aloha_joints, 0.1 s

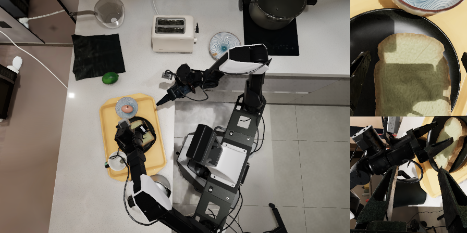R joints 22 87 -38 -44 28 60, 377 -115 189, 55 77 -33, -6 -35 -93, 44. L joints -35 122 -98 11 3 5, 470 23 61, 43 -44 -79, -57 -81 14, 101. Camera 237 52 1011, 7 -16 -98, -92 -40 0
[-0.603, 2.132, -1.707, 0.191, 0.045, 0.091, 1.00, 0.386, 1.526, -0.662, -0.775, 0.495, 1.050, 0.44]

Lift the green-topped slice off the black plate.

[-0.597, 2.163, -1.720, 0.180, 0.041, 0.094, 1.00, 0.386, 1.526, -0.662, -0.775, 0.495, 1.050, 0.44]
